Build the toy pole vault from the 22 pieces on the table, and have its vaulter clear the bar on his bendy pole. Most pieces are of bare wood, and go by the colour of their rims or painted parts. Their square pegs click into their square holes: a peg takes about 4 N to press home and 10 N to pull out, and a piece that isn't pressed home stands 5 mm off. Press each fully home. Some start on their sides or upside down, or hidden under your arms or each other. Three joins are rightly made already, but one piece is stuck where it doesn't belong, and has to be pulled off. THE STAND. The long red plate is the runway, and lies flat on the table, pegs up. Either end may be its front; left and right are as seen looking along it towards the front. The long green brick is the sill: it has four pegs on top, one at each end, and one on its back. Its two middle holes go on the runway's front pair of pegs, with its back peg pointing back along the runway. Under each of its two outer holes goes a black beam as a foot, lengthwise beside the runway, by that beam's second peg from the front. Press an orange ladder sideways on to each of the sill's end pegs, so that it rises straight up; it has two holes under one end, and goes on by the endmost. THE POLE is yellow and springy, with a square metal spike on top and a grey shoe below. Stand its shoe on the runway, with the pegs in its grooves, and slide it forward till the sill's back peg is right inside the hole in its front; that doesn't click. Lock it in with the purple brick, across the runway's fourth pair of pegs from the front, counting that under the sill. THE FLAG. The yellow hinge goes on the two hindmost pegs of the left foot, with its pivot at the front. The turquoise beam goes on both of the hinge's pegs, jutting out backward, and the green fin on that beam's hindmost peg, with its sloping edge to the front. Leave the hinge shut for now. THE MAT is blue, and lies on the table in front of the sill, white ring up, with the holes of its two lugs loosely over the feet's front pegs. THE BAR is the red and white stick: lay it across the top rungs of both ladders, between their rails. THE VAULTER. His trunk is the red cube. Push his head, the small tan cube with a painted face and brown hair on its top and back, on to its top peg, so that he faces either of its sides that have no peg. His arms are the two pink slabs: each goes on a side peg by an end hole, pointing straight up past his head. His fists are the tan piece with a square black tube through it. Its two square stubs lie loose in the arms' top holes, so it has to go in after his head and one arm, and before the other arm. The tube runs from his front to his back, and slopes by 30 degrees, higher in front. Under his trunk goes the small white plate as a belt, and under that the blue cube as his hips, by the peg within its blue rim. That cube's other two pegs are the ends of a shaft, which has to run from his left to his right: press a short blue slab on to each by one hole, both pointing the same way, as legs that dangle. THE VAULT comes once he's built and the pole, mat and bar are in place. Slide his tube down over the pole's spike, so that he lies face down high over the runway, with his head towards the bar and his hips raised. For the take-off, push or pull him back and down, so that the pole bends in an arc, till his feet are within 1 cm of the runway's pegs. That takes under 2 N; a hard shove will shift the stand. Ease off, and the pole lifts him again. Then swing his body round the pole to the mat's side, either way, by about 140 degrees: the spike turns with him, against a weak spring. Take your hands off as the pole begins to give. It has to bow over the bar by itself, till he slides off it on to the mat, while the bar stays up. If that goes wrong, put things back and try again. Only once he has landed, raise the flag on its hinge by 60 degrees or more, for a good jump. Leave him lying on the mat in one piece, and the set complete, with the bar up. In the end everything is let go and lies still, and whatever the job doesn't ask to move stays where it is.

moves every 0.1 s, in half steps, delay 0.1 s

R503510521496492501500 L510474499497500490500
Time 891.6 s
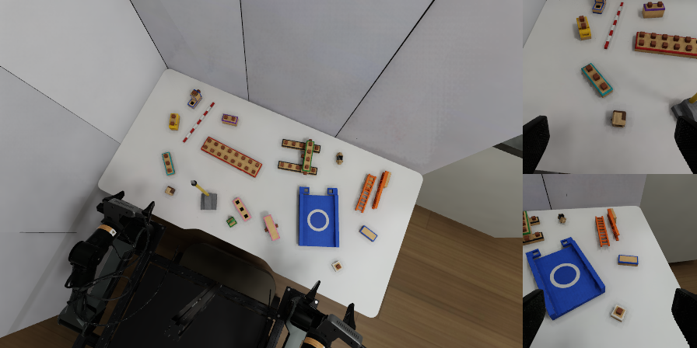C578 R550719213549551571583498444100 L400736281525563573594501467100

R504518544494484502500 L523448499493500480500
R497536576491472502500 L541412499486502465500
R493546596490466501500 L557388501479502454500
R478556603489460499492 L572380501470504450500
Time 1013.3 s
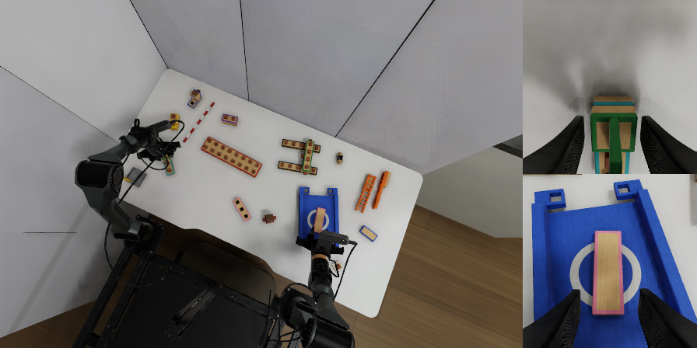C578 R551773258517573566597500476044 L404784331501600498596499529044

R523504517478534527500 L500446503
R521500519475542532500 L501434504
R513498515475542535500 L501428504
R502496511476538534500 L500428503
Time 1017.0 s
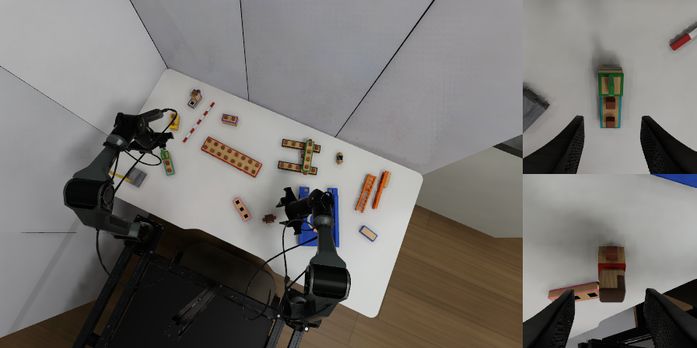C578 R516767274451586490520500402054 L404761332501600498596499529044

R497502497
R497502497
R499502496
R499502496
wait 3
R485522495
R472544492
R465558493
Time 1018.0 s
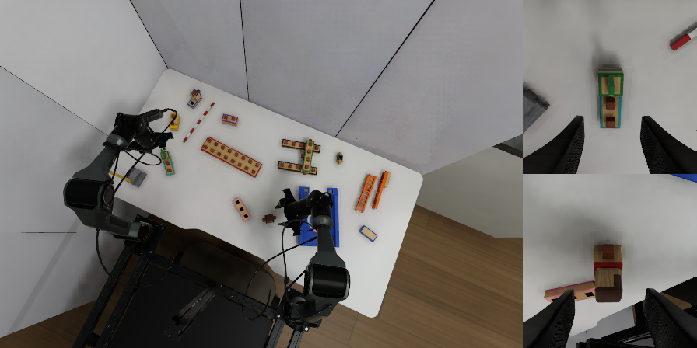C578 R514769272450586488520498402054 L404761332501600499596499529044

R469558498
R479542503
R484534506
R487530506
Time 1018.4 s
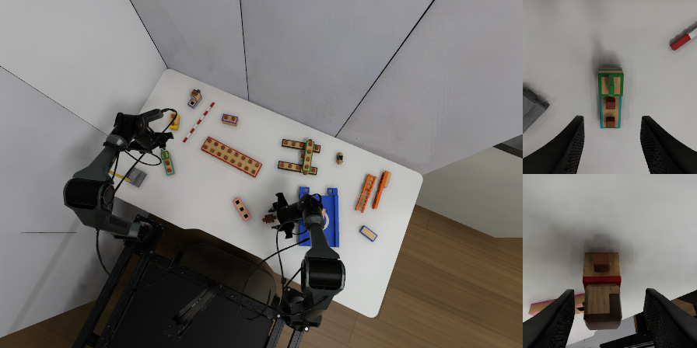C578 R508777270450585487519497402054 L404761332501600499596499529044

R490530506
R491526505
R495518507
R497516505
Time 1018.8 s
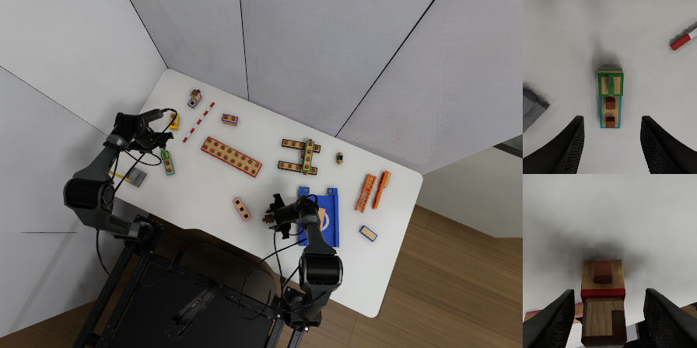C578 R506781270450586488519497402054 L404761332501600499596499529044

R497518505
R495520507
R494520505
R497516505
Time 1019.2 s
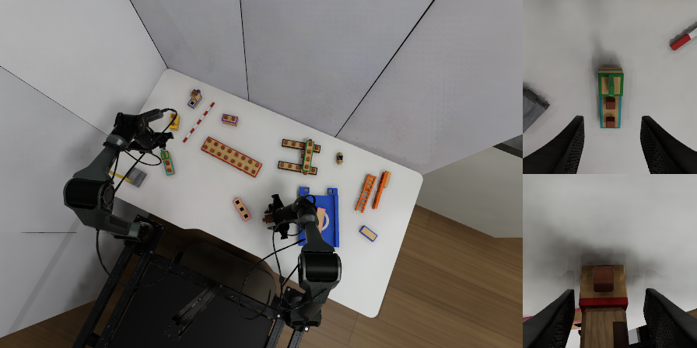C578 R505783270450586488519497402054 L404761332501600499596499529044

R500510506
R502506506
R504506507502500499460
R504506507502500499460
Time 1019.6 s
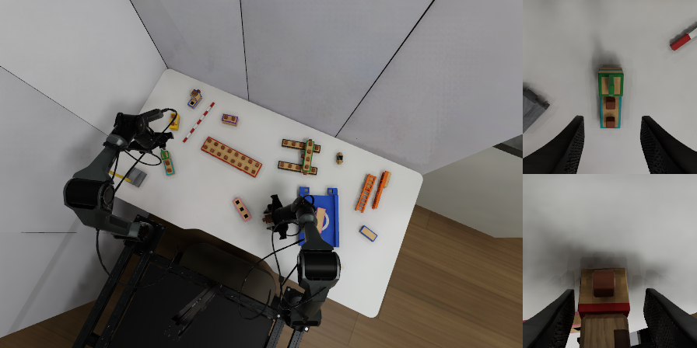C578 R504784269450586488519497402046 L404761332501600499596499529044

R504504507503500497461
R504504507504498499469
R504504507504498499469
R504504507504500499469
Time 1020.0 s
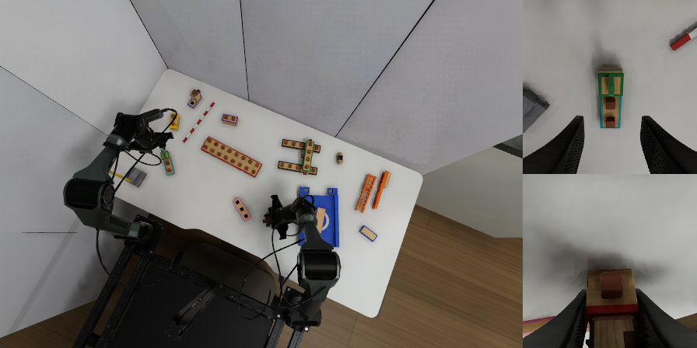C578 R504784269450586488519497402031 L404761332501600499596499529044

R504504507
R504504507
R505504506
R505504506
R505504506
R505504506
R505504506
R505504506
R505504506
R504504505
R503502503
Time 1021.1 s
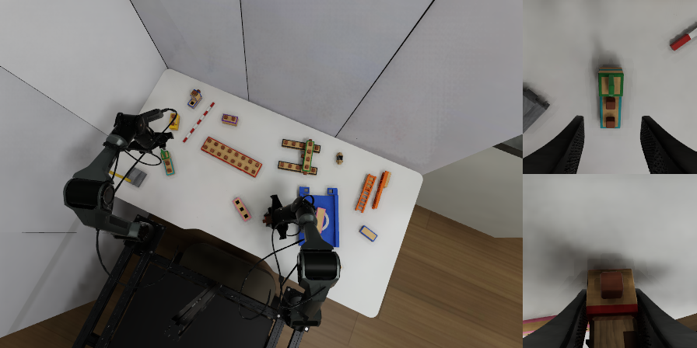C578 R504784269449585488519498402031 L404761332501600499596499529044

R501486502
R502470499500500500490
R503452497500498500490
R506434495502494499490
R527422479509472495490
R548414470518452490490
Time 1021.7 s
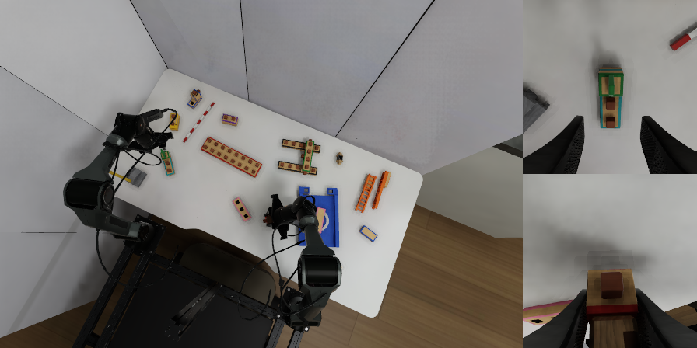C578 R505779269450586488522499402031 L404761332501600499596499529044

R570426458524434485490
R581440454524424482490
R589456447520420480490
R592466442516418478490
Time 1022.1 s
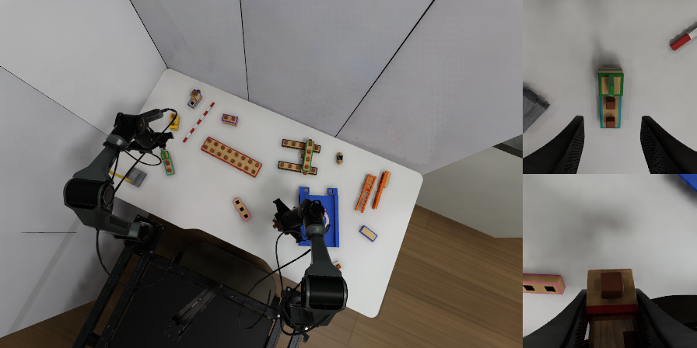C578 R514768263462591485554509416031 L404761332501600499596499529044

R597474438510416478490
R600478438507416478490
R602480438501416480490
R602482438499414480490
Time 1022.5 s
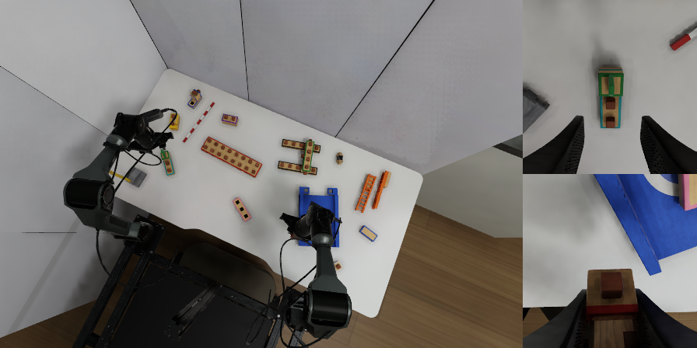C578 R529765254481596478586506450031 L404761332501600499596499529044

R604484437492416481490
R604484434487416482490
R607486431480418483490
R607490429476418484490
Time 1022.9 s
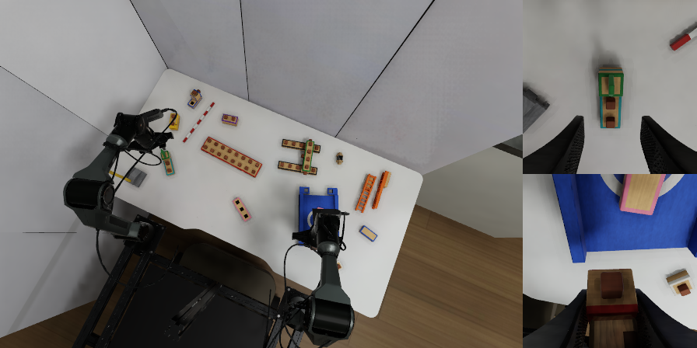C578 R545765243501596471600497496031 L404761332501600499596499529044

R604498424468424488490
R601506421462430490490
R580514434468452493490
R559524446473470497490
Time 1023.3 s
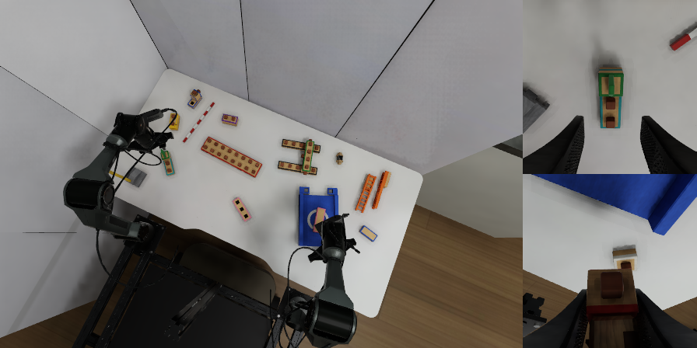C578 R561766230520589460593496537031 L404761332501600499596499529044

R538528467485486497490
R525528483492494497490
R522528492
R520528493
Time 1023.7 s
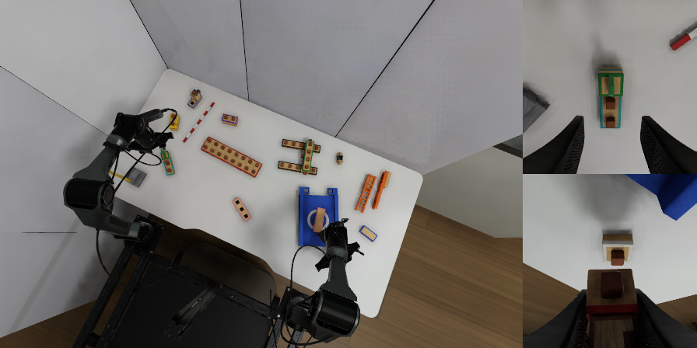C578 R567770225524586454589500546031 L404761332501600499596499529044

R516518494
R511506498
R509498498
R509496498
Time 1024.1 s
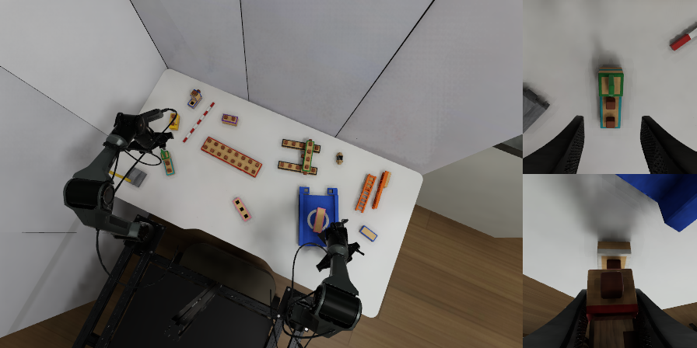C578 R568774224524586454588500547031 L404761332501600499596499529044

R509496498
R509496498
R507496496
R506496498
R506498498
R504498499
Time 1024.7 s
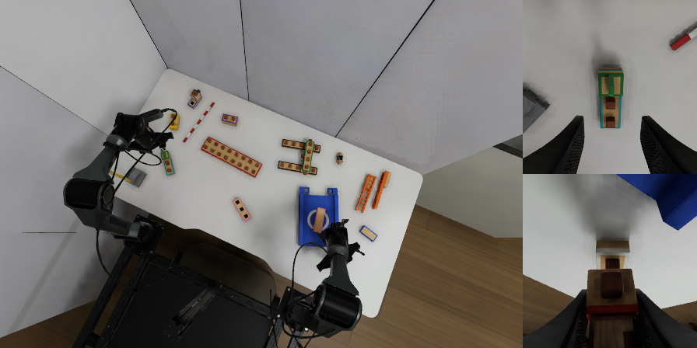C578 R569774224525585454588500547031 L404761332501600499596499529044

R504498499
R504498499
R504498499
R504496499
R504498499
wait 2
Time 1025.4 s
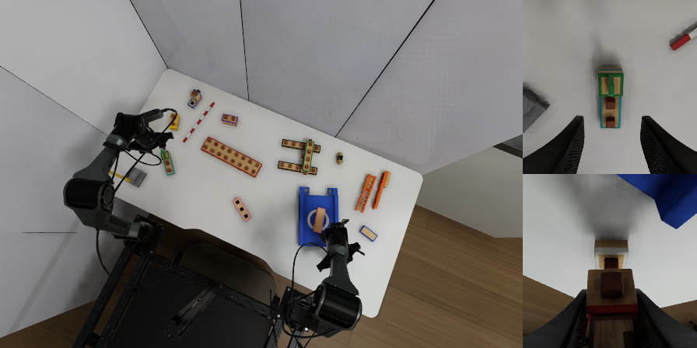C578 R569774224525585454588499547031 L404761332501600499596499529044

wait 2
R503502495
R503506492502502499490
R504510489503502497490
R502512487504504499490
R504510489
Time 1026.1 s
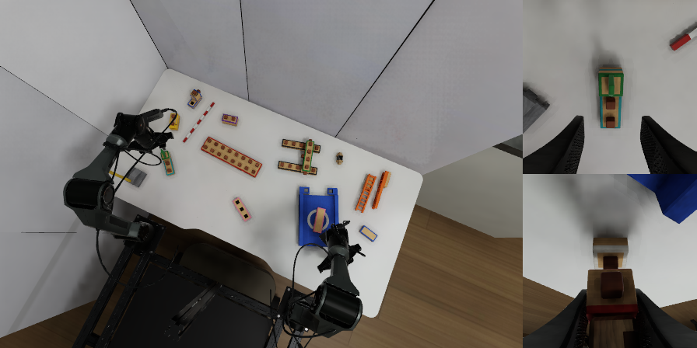C578 R570775223526585454589498546031 L404761332501600499596499529044

R504510489
R502506493
R500504497
hold
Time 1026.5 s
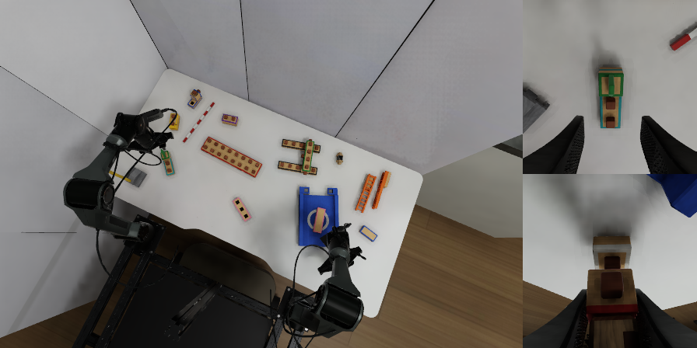C578 R570776221525586455589497545031 L404761332501600499596499529044

hold
R500504500
R502506499
R502508499
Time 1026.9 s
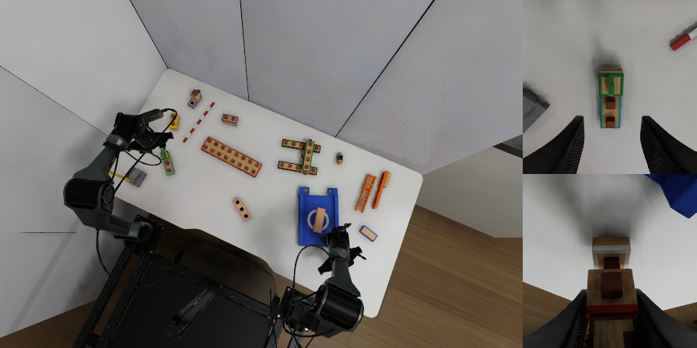C578 R570776221525586455589497545031 L404761332501600499596499529044

R502510499
R502508499
R502506499
hold
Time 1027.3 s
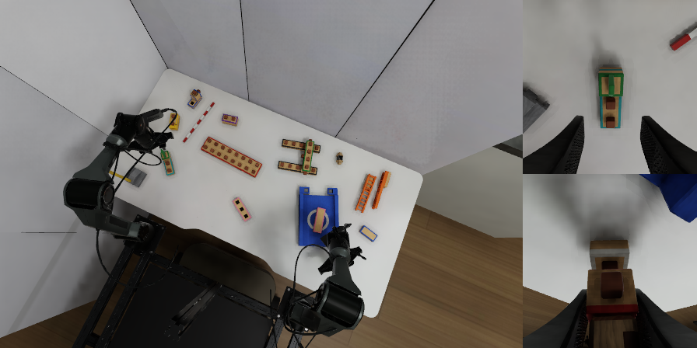C578 R571777221525586455589497545031 L404761332501600499596499529044

hold
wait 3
R499504498499498498490
R499506498
R500508500
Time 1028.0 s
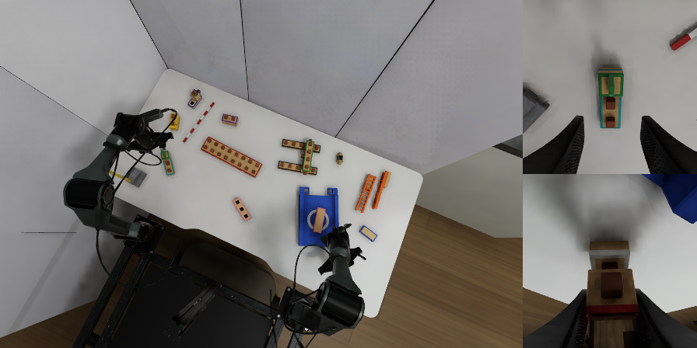C578 R571778221526586455589497545031 L404761332501600499596499529044

R500510500
R498514501
R497514503
R497512500
